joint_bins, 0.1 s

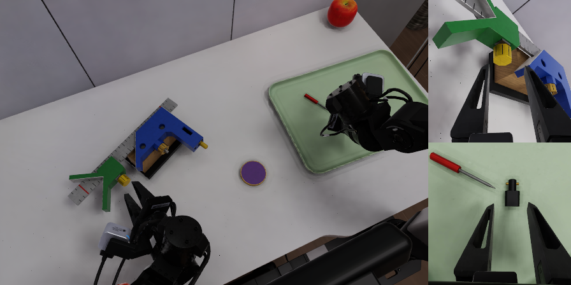R joints 17 90 -41 14 -32 47, 290 -338 55, 50 -41 -77, -62 -79 1, 31. L joints -55 104 -19 -60 65 -71, 308 173 87, 95 22 -24, 32 -62 71, 33. Camera 91 90 687, 38 -17 -91, -40 -92 0

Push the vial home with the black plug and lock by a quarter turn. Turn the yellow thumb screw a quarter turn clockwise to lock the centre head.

128 128 128 128 128 128 87 128 129 129 126 128 128 87
